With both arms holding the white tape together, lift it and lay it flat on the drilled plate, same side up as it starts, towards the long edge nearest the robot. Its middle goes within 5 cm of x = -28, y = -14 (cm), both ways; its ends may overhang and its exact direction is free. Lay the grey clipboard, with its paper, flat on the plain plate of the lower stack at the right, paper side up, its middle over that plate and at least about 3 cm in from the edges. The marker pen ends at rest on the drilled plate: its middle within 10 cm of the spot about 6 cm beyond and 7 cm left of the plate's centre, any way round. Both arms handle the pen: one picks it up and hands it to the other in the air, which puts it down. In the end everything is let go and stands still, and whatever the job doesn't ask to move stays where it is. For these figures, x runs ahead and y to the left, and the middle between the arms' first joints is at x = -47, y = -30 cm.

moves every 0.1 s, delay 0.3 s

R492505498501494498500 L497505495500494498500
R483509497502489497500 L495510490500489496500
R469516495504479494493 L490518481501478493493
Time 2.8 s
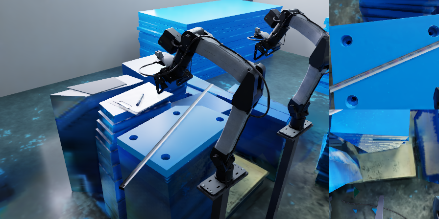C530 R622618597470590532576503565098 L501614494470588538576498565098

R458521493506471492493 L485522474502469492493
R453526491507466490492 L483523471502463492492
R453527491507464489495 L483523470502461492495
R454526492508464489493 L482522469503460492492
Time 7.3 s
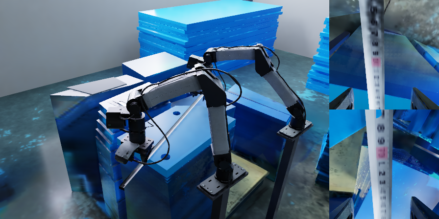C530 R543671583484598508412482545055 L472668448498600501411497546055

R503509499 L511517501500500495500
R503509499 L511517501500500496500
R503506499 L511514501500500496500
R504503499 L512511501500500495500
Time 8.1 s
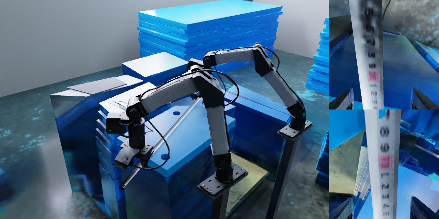C530 R543675583484598508412482545054 L472673448498600501411498546054

R502499499500500500492 L509505501500500497492
R501496500500500501492 L506503501500500498492
R500495500500500501492 L504502501500500499492
R500495500500500501492 L502500501500500499492
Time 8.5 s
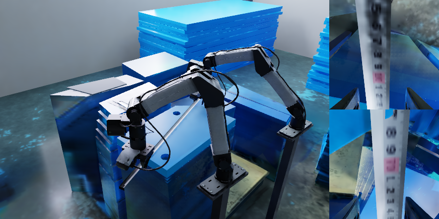C530 R544677583485599508412483545043 L474674448500600501411500546043

R500494500500500502492 L501500500500500500492
R500494500500500501492 L500499500500500500492
R500494500500500501492 L500499500500500500492
R499495500500500501492 L500499500500500500492
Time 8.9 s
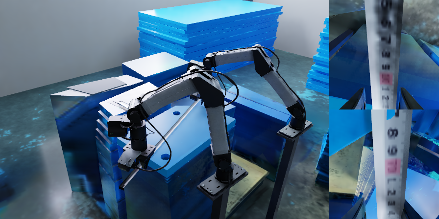C530 R544677582485599508412483545031 L475675448502600501411501546031

R499495500500500501492 L499499500500500500492
R499496500500500501492 L499499500500500501492
R499497500500500501492 L499499500500500501492
R499497500500500501495 L500499500500500500495
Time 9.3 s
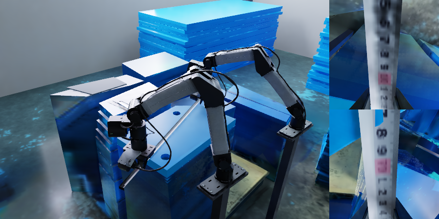C530 R544677582485599508412483545019 L475675448502600501411501546020

R499497500500500501495 L500499500500500500495
R499497500500500501506 L499499500500500501506
R500498500
hold
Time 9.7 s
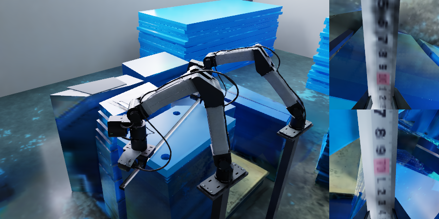C530 R544677582485598508412483545018 L475675448502600501411501546019

hold
hold
R500502500
R500502500
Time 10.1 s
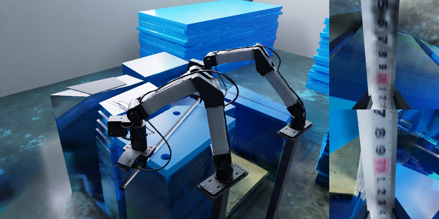C530 R544676583484598508413482545018 L475675448502600501411501546019

R500502500
R500502500
R500502500
hold
R500502500
hold
hold
R500502500
R500502500
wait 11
R500495499 L500494501
R500489499 L500487501
R500476499 L499475500
R499463500 L496463500
R505462493501503503500 L494461497501502503500
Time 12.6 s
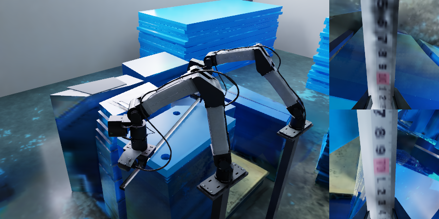C530 R544675582484598508412482545018 L475675448502600501411501546019

R515467486501505503500 L495465495501504503500
R516476487501504501500 L496478496501505502500
R521483482502505501500 L497487493501506502500
R526490476502506501500 L498492491501506502500
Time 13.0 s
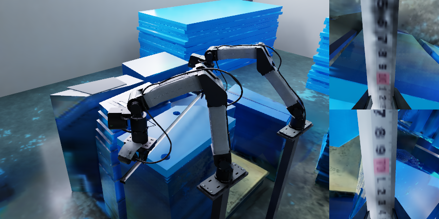C530 R546668581485599507413483546018 L476666448503600500411503546019

R527493475501506500500 L499493490500506501500
R528492475502506500500 L501494490500506501500
R530494474502507500500 L502495490500506501500
R527495476502506500500 L503496491501506501500
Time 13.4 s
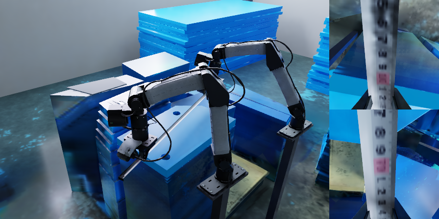C530 R554664576485599508415483550018 L477663446502600500414502551019

R529495476502506500500 L505497491501506500500
R530497475502506500500 L507499491501506500500
R528497477502506499500 L507500492500506499500
R528497477502506499500 L507500492500506499500
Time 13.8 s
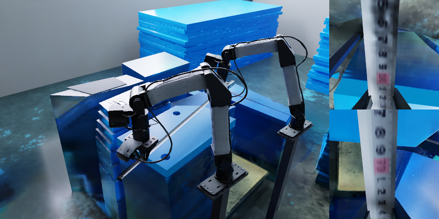C530 R563663568485598509419482556018 L478661443502600500417501556019

R530499475502506500500 L507500492500506500500
R527499477502506500500 L507500493501506500500
R526501477503506500500 L506503493501506500500
R526505477503506500500 L505507494501506500500
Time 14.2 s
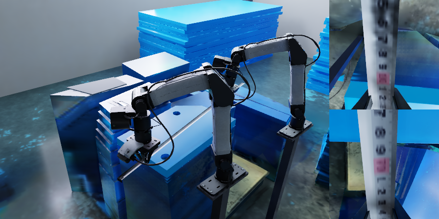C530 R572663560486599510422483561018 L480661441502600500421502561019

R522505482503505500500 L505508495501505500500
R515511488503504500500 L504513497501504500500
R509516493503503500500 L502517498
R507516495502502500500 L502517499
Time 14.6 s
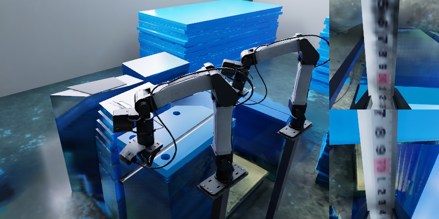C530 R582664551487599511426483565018 L482663438502600500425502566019

R506514497 L502515499
R504512499 L501514500
R503511500 L501514500
R502510500 L501513500
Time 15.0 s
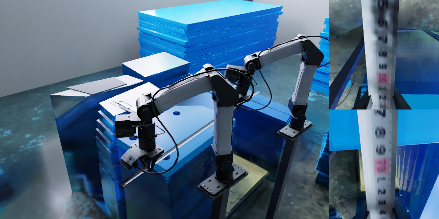C530 R584669549486598511428482567018 L483667438501600499426501568019

R501509500 L501513500
R501509500 L500513499
R501510500 L500513499
R501509500 L500513499
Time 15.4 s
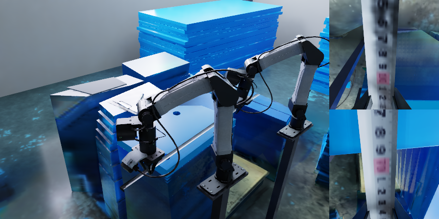C530 R585673548486598511428482567018 L483670438500600499427501568019

R501507499 L500511499
R500505499 L500509499
R500504499 L500508499
R500504499 L500508499
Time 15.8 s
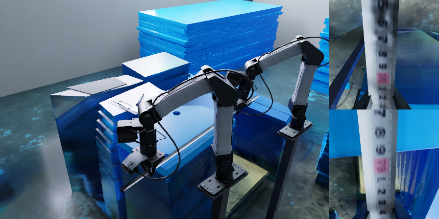C530 R585674549485598512428481567018 L483672438500600500427500568019

R500504500 L500508499501501497500
R500504500 L500507499
R500504500 L501506499
R500503501 L501503499
R501502502
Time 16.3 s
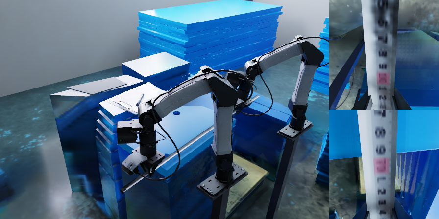C530 R585675548485598512428481567018 L483673438500600500427500568019

R501501502
hold
hold
hold
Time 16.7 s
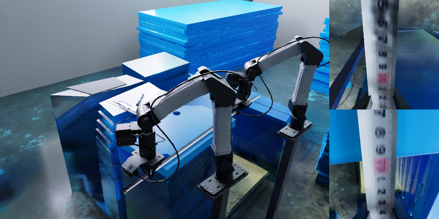C530 R585675548486598512428482567018 L483675437502600500427501568019

R500501501501500499537 L499499501501500501536
R501501501501500499537 L499499501501500501536
R500500501501500500518 L500499500500500500519
hold
L499499499
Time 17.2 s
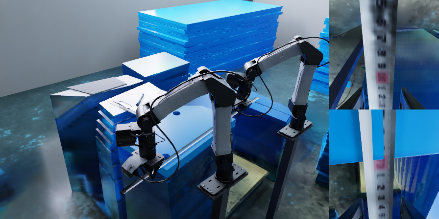C530 R585676548486598513428482566045 L483675438502600501427501568044

L499499499
L499499499
L499499499
R500486500 L499486499
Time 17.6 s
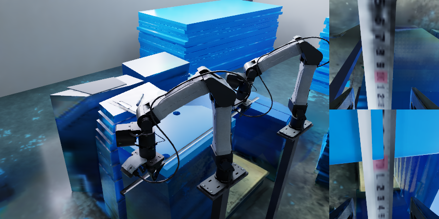C530 R585676548487598513428481566054 L483675438502600501427500568054

R500472500 L499474499
R493447505496502504500 L494453506500504504500
R479424510494504512500 L490438512501507508500
R463427524484510523500 L485450531503517514500
R455441535475514530500 L482469549506526519500
R455456540467515531500 L486488562508533518500
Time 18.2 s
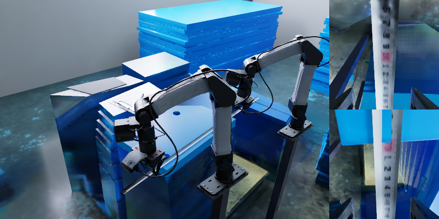C530 R587669549491599512427485567054 L484667438506600502427503568054

R451460536464513533500 L489497564509535517500
R449462532461512533505 L495502565509535514500
R449461531460512534505 L497502565509536514500
R464467515469507525500 L497501565509536514496
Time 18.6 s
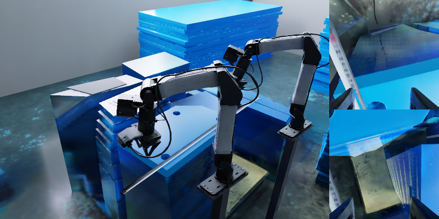C530 R575652564464593497448482584054 L478656453487599507447487584054

R481474500479502514500 L498500565509536515500
R490480493488499508500 L497500565508536515500
R492482496493499506500 L499502564508537515500
R493486499495500505500 L499504564507537514500
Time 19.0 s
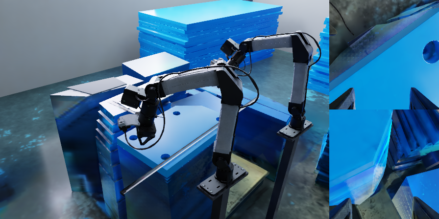C530 R562647576438575479464496593059 L473657474476594522484473595052

R494487501497500504500 L500509563506537513500
R495490501498500503500 L500510564506538513500
R497494501 L500508564507538514500
L499505565507539515495
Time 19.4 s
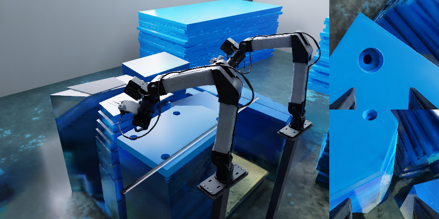C530 R561644574435571474463501593059 L469656494469586540524466591051

L496499567508539517495
R501500502 L493493569509539519500
L494491570510539519500
L495492569510540519500
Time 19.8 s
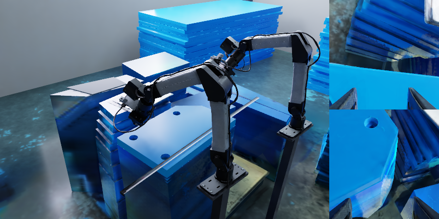C530 R560642573433569472463502593059 L468661513475579555559467574047

L496493569511540519500
L496493569511540520500
L497493569512540520500
L499493568511540520495
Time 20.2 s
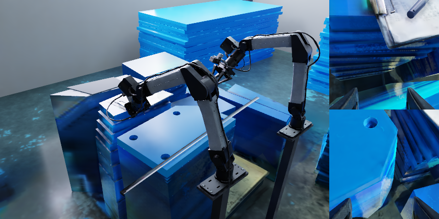C530 R560642574433569472463502593059 L464662534486571569586474545046

L500494567511541520495
L503494547510530515500
L506493526509519511500
L509491510506511506500
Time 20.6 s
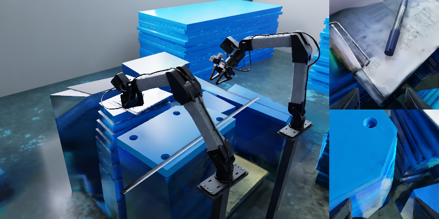C530 R560642574433569472464502593059 L459662555502564576599487508043

L507490507505507503500
L505491507504505502500
L505492506504505501500
L504494505503504501500
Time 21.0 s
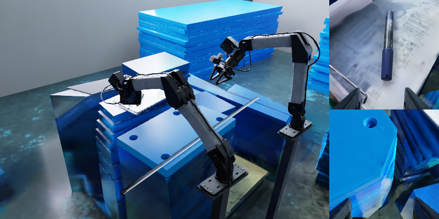C530 R560642574433569472464502593059 L459663562510561579599496490042

L504499503
L503502502
L502503502
L502503501
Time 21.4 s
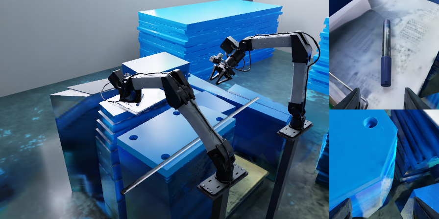C530 R560642574433569472464502593059 L460660563512558580599499487042

L501502500
hold
hold
hold
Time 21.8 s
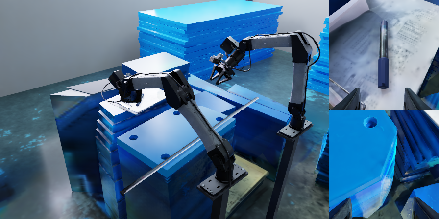C530 R560642574433569472464502593059 L461661564513558580599498485042

L501504503499499500500
L501507507498500500500
L503514515496500500500
L504519520495500501500
L502515515496499501500
L500513513496498501500
L497510512496498501500
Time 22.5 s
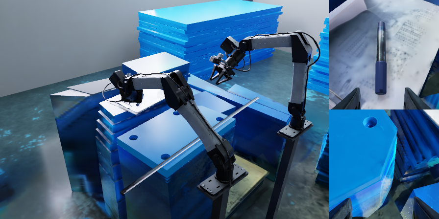C530 R560642574433569473464502593059 L462663567515559579599498483042

L495510511496497501500
L497509508497497501500
L497509506497497501495
L496507506498497501495
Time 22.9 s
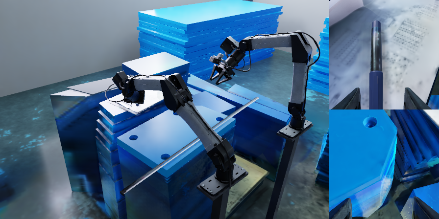C530 R560642574433569473464502593059 L464667572516561577598498481042

L496507506498497501500
L497508505498497500500
L497508505498497500500
L496508505498497500500
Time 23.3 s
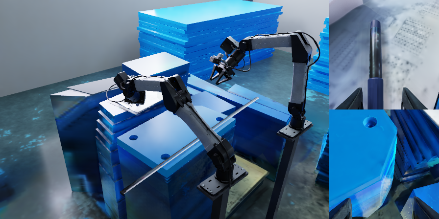C530 R560642574433569473464502593059 L464670575516563576598498481038

L495507505499497501500
L495505503499497501500
L495502502499497501500
L495501501499497501500
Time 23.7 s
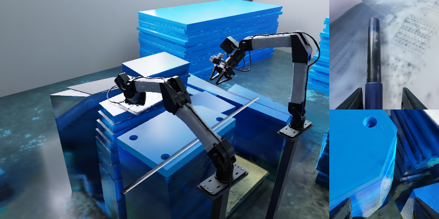C530 R560642574433569473464502593059 L465672576516563576598498481038

L495501501499497501500
L495501501499497501500
L495501501499497501500
L496500501
L497500501
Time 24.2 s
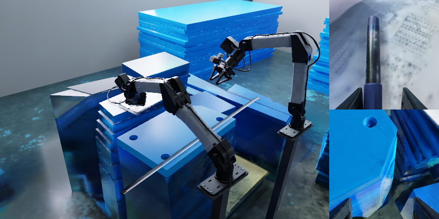C530 R560642574433569473464502593059 L465673576516564575598498481038

L498500501
hold
hold
hold
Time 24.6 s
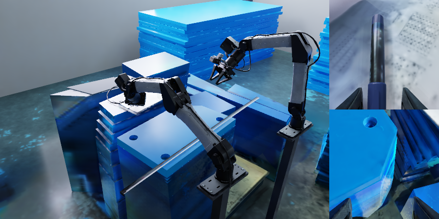C530 R560642574433569473464502593059 L464673577514564575599498483038

hold
L500500500500500500495
L500500500500500500495
L500500500500500500492
L500499500500500500492
L500500500500500500492
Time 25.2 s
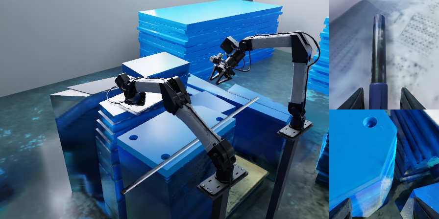C530 R560642574433569473464502593059 L464673577514564575599498483035

L500500500500500500492
L500500500500500500492
L500500500500500500492
L500500500500500500492
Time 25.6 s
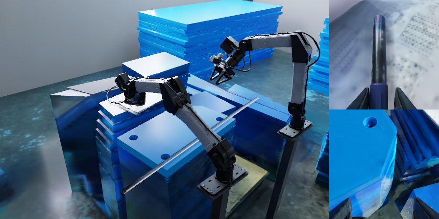C530 R560642574433569473464502593059 L464673577514564575599498483023

L500500500500500500493
L500500500500500500494
L500500500500500500495
L500500500500500500495
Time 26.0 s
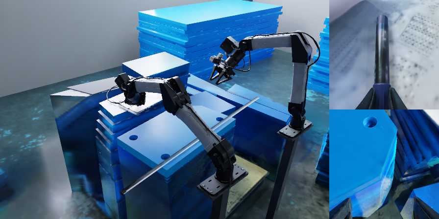C530 R560642574433569473464502593059 L464673577514564575599498483014

L500499500500500500506
hold
L500491496
L499483492
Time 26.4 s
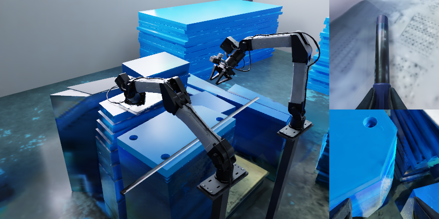C530 R560642574433569473464502593059 L464673577514564575599498483014

L502471485500501500500
L505459479501503500500
L505454479502503502500
L513452477505507504500
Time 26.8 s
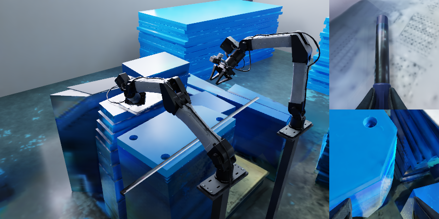C530 R560642574433569473464502593059 L464673576514565575599497484014

L526455475505510503500
L537462473504514502500
L530469480504512502500
R495500497500498500500 L532473481505513502500
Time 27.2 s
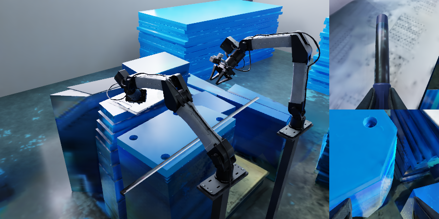C530 R560642574433569473464502593059 L467667571517567573598495481014

R490500495500496500500 L538476479504514501500
R486500492500494500500 L545475475504515501500
R487505492499494499500 L536473481505513502500
R481509486498491498500 L538471482506514502500
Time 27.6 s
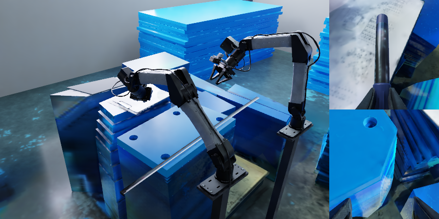C530 R559641574433569473463501593059 L475662565524566571596495472014

R475508482498488498500 L543474480505515501500
R469506479498485499500 L548476477505516501500
R475507482498487500500 L539476482506513502500
R475506482498487500500 L539475482506514502500
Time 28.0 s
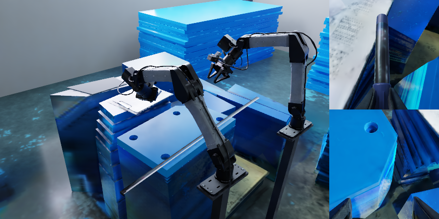C530 R555639573434569470459500591059 L485659559532566568592495462014

R474505480498486500500 L542477479505514500500
R470505478498485500500 L546478477505515500500
R476508481498487500500 L539479481506513501500
R478508483498488500496 L534479483506512501500
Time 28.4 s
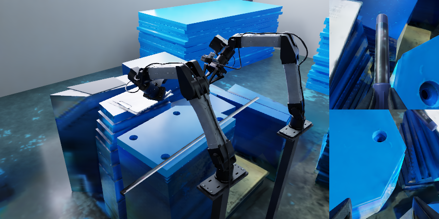C530 R548639569439570462448501585059 L496655554540566563587495451014

R481508484498490500500 L531481484505511500500
R481508484498490500500 L530483485505510500500
R484509485497491499500 L527484486505509500500
R486509487497492500500 L525484487505508499500
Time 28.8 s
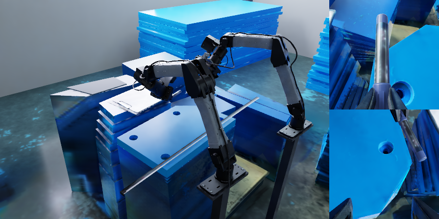C530 R541638566444570456439500579057 L505652549546566559581496442014

R488510488497493500500 L522485488504506499500
R490510488497494499500 L520486489504506499500
R490510488497494499500 L520486489504505499500
R490511488497495499500 L519486489504505499500
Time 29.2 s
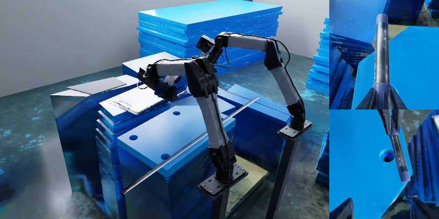C530 R536638564446570452433500575056 L511651547549566557577497436014

R490511488497495498500 L519486488504505498500
R492512488497495498500 L517487489504504498500
R493512490497496498500 L515488491504504498500
R495512491497497498500 L513488492503503498500
